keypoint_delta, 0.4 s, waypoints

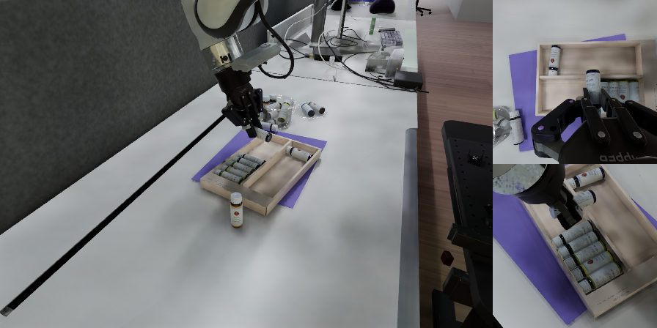R 21 376 716, 38 90 -20, -58 6 -81, 23. Camera 478, 0 55 83, 100 0 0

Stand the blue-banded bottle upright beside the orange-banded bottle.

R512456355434514571459518610
